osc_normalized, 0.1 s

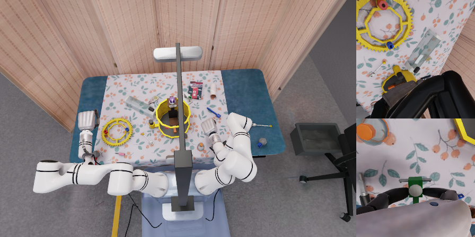R 351 -193 87, 21 -9 -97, 90 42 15, 21, tips -7 99 118, -21 116 147, -26 82 95, -39 82 75, -57 86 66. L 382 439 260, 50 -44 -75, 86 11 51, 0, tips 11 98 103, 37 111 135, 39 81 90, 54 82 79, 65 87 60. Camera -183 14 1245, 48 -2 -88, -6 -100 -2

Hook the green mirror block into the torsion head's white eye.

[0.026, 0.027, 0.058, -0.059, -0.087, 0.069, 0.79, 0.000, 0.000, 0.000, 0.000, 0.000, 0.000, 0.000, 0.000, 0.000, 0.000, 0.000, 0.000, 0.000, 0.000, 0.000, 0.000, 0.000, 0.000, 0.000, 0.000, 0.000, 1.00, 0.000, 0.000, 0.000, 0.000, 0.000, 0.000, 0.000, 0.000, 0.000, 0.000, 0.000, 0.000, 0.000, 0.000, 0.000]
